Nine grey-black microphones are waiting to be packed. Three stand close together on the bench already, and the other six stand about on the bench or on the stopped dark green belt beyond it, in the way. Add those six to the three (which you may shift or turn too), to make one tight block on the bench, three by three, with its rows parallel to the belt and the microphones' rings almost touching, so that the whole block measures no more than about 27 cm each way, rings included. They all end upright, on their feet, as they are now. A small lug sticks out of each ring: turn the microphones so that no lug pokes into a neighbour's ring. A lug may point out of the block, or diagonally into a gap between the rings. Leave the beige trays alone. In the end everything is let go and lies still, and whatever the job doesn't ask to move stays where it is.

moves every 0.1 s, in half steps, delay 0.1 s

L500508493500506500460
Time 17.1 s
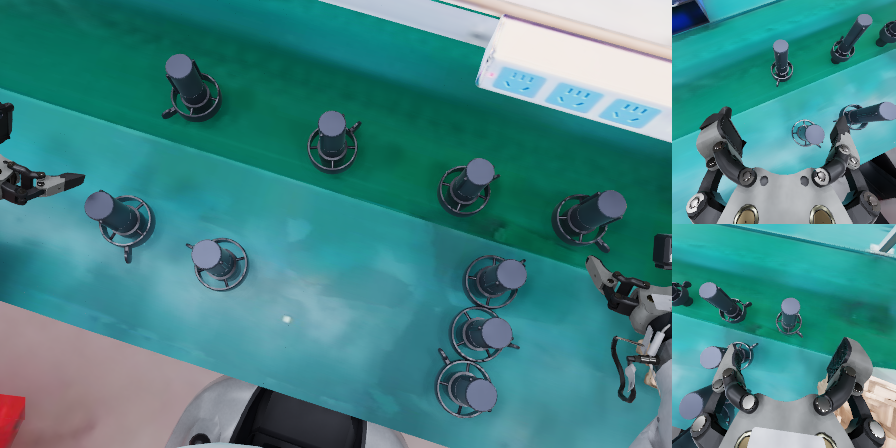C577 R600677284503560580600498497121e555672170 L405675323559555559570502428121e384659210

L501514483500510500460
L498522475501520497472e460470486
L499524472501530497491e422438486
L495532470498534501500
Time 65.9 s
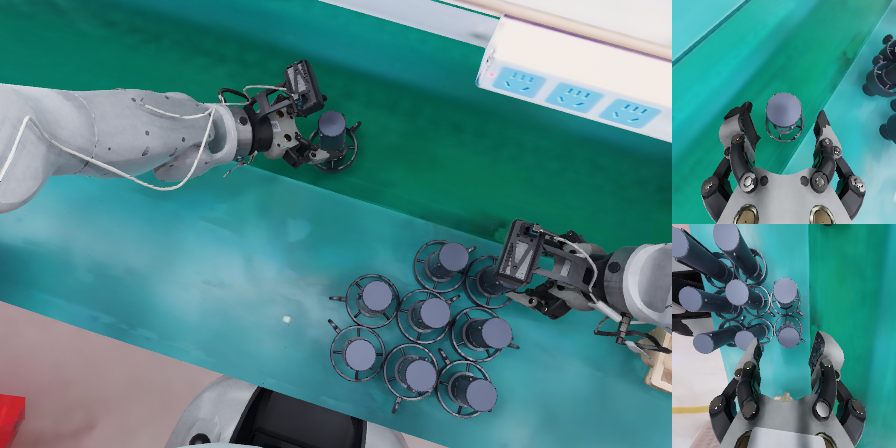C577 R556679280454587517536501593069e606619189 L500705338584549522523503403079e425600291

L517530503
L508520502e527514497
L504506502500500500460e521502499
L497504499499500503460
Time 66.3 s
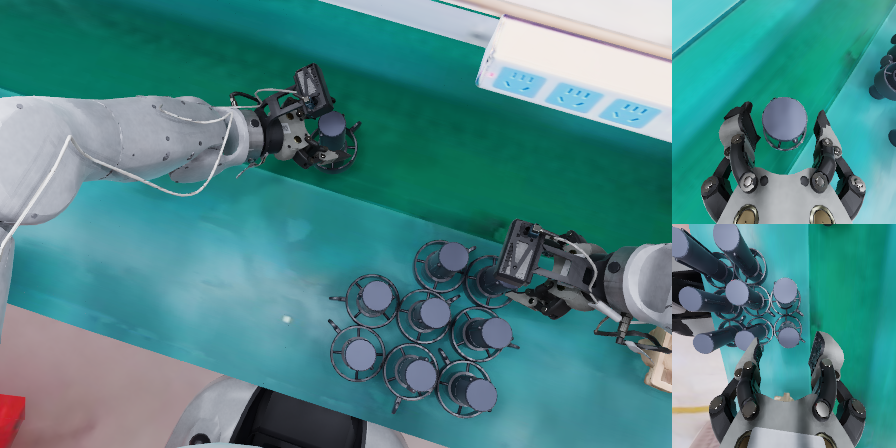C577 R556679280454587517536501593069e606619189 L502709339585549522523503403073e428604291

L497500502501500502460
L498500501501500502477
L498500501500500500477
L498500501500500500477
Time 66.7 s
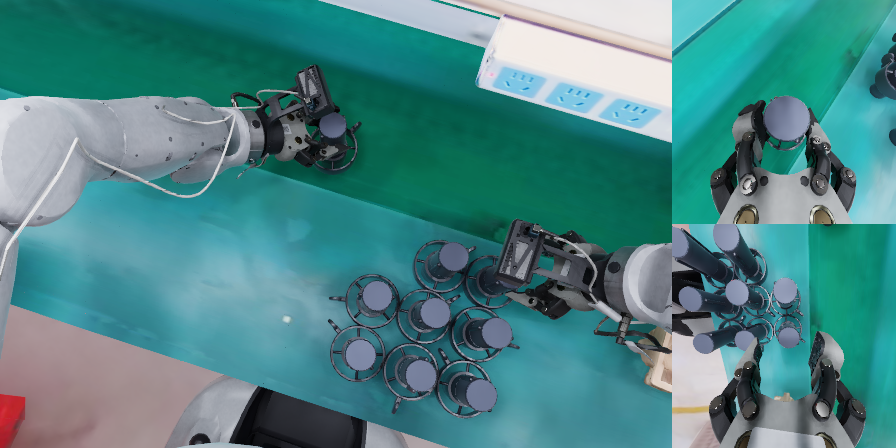C577 R556679280454587517536501593069e606619189 L502710339584549522523503403049e429604291

L501490497
L503478493
L512466475500506500490
L524458463502510499490
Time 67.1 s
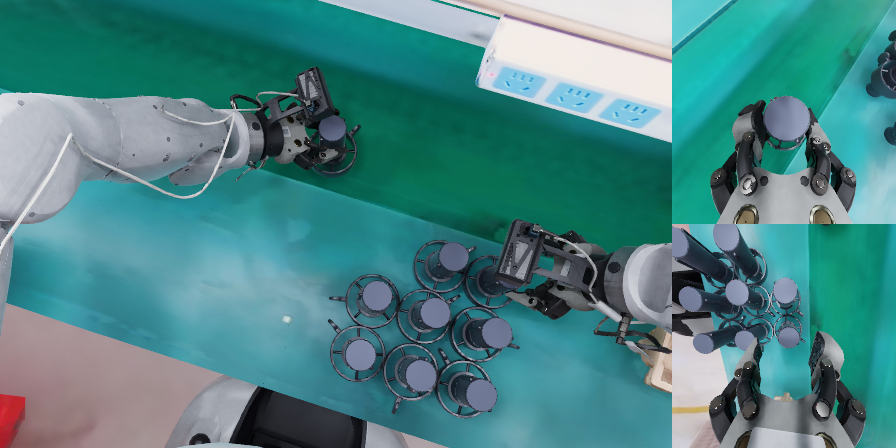C577 R556679280454587517536501593069e606619189 L503707336584550520522502402049e429601291

L532464450502512499490
L535470444501514497490
L536476438501516497490
L537480440501516497490e527476494
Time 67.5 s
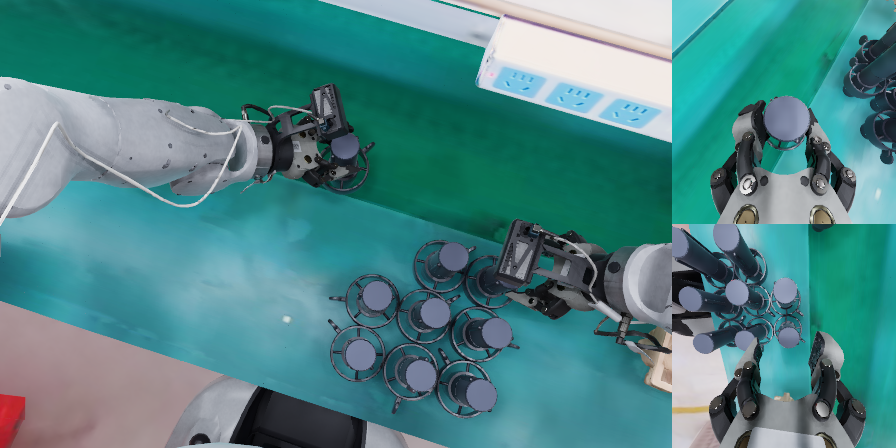C577 R556679280454587517536501593069e606619189 L508703326585550513514503401049e431595291

L539484439501518497490e532480494
L536488438500518500490
L533496438500516500490
L536500441501516497490
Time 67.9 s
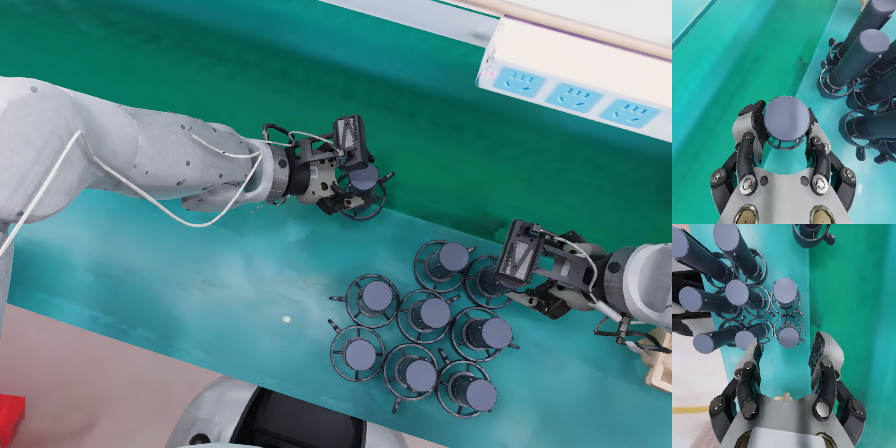C577 R556679280454587517536501593069e606619189 L514701313586550503502503400049e436592290

L525498462501510497490
L520500468499506498490
L520504465499508498490
L524504463499508498490
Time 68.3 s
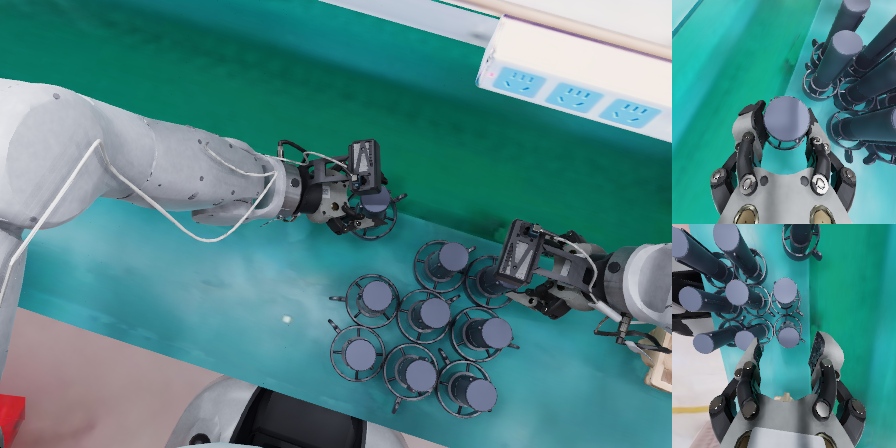C577 R556679280454587517536501593069e606619189 L519702304586550496494503400049e439592289

L519502471499506498490
L515500476
L513500480
L512500482499502498490e520500494
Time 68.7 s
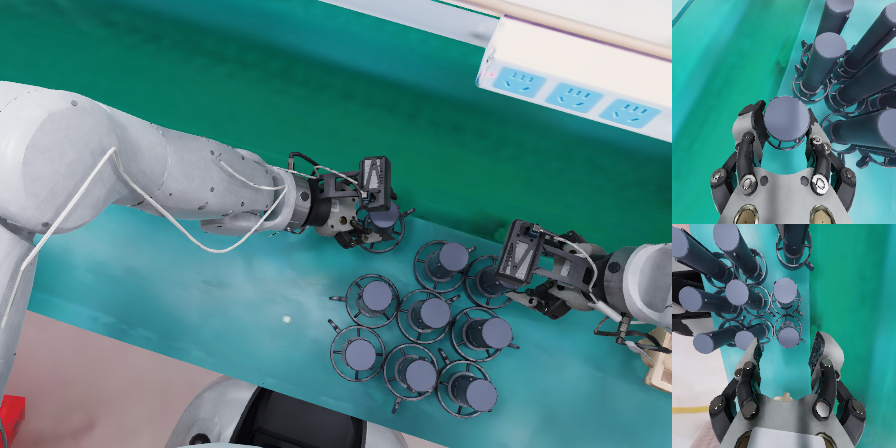C577 R556679280454587517536501593069e606619189 L521703300586550494491503400049e442593289

L512500485e522500493
L508500487502504499490
L508498490
L508498490
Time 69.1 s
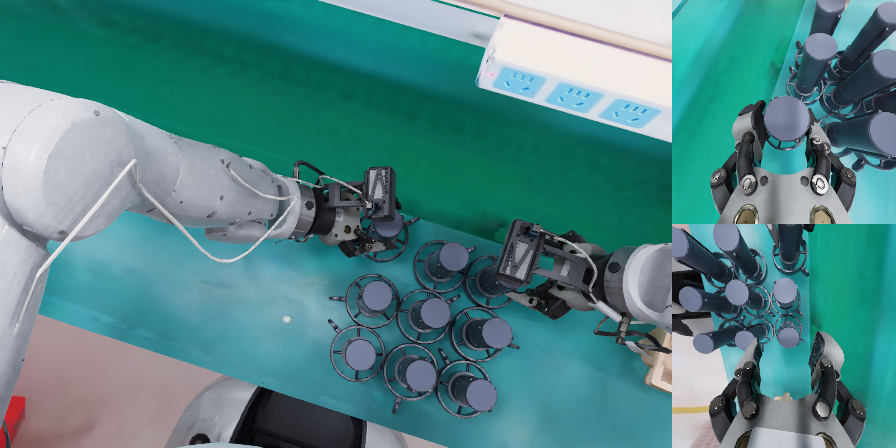C577 R556679280454587517536501593069e606619189 L522704296586550492489503401049e445593288

L509498492
L507496496
L505496497
L505496497
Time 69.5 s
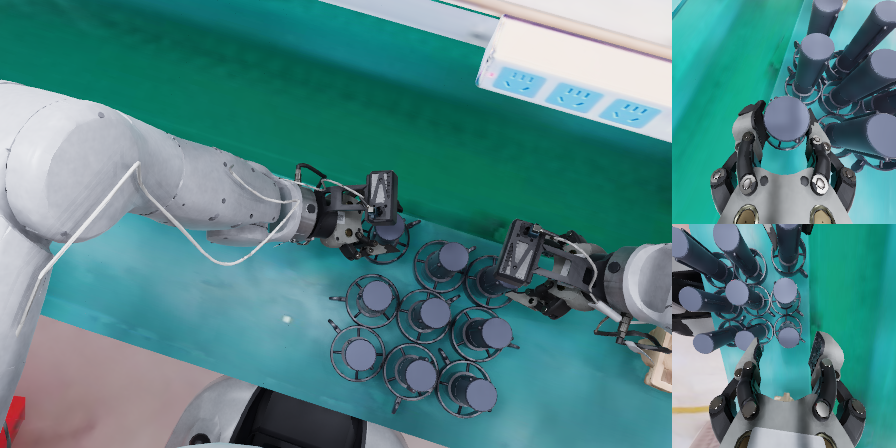C577 R556679280454587517536501593069e606619189 L523704295586550492489503401049e445593287

L506496498
L506496498
L504498499
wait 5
L503502493497500499490
L506504487
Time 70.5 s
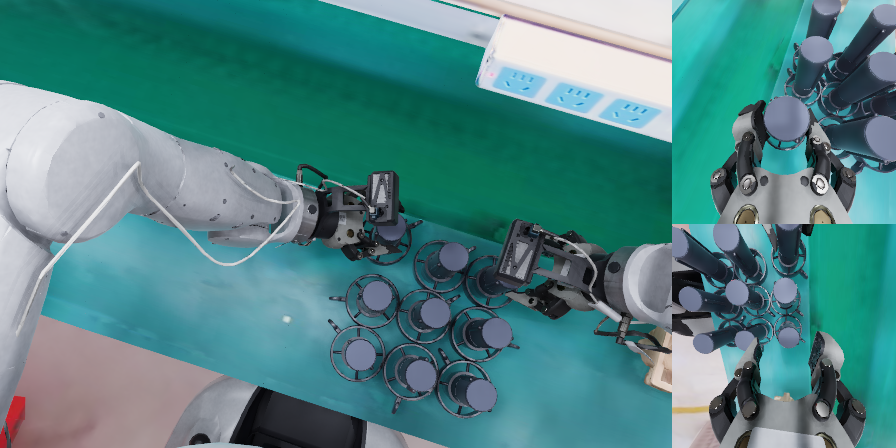C577 R556679280454587517536501593069e606619189 L523704295587549492489503401049e445593287

L506508484497502499490
L505510482
L504510488497500499490
L503510493
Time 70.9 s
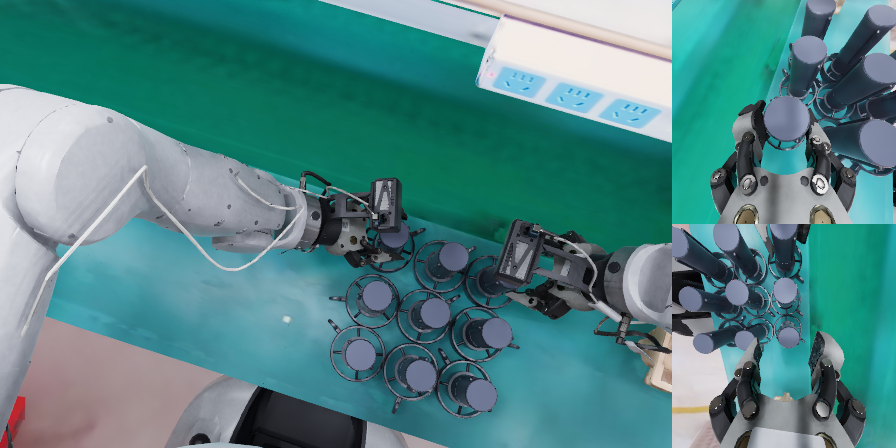C577 R556679280454587517536501593069e606619189 L525705292587549490489501401049e446595287

L501508497e517502494
L499506498e521498491
L497506499501502502521
L496502505501500502521
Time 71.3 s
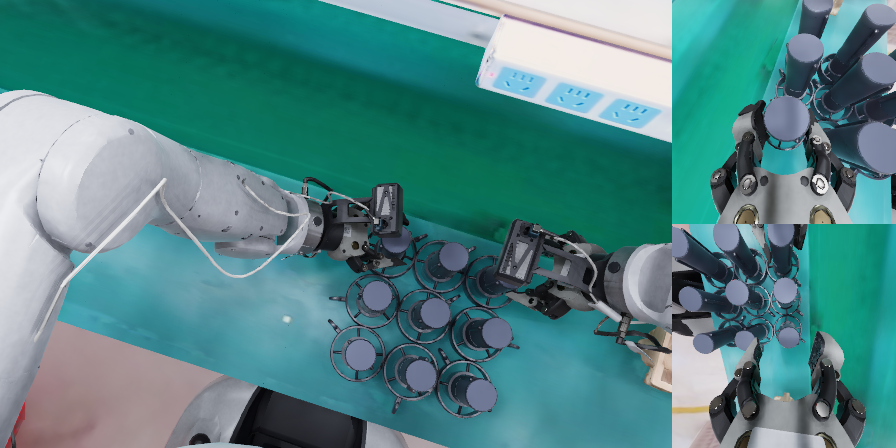C577 R556679280454587517536501593069e606619189 L525706291587548490489500401050e448596286

L496500505501500502516
L495502503
L496504501
L496504501
